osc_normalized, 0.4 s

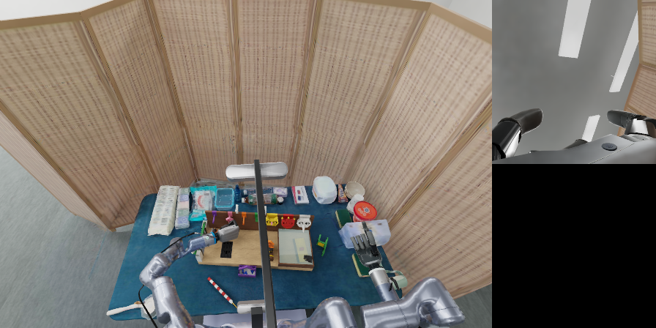R 320 -452 397, 54 2 84, 82 -23 -52, 69, tips -16 85 133, -23 146 135, -28 81 85, -45 82 78, -63 85 73. L 522 100 120, 78 1 -62, -6 -99 -9, 12, tips -6 95 114, 14 113 144, 16 84 79, 34 90 74, 51 88 66. Camera -105 22 1252, 69 -2 -73, -5 -100 -2

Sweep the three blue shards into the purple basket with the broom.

[-0.037, -0.010, -0.043, -0.312, -0.079, 0.103, -0.39, 0.000, 0.000, 0.000, 0.000, 0.000, 0.000, 0.000, 0.000, 0.000, 0.000, 0.000, 0.000, 0.000, 0.000, 0.000, -0.102, -0.004, 0.079, 0.000, 0.000, 0.000, 0.53, 0.002, -0.003, 0.009, 0.000, 0.016, 0.007, 0.000, 0.000, 0.000, 0.000, 0.000, 0.000, 0.000, 0.000, 0.000]
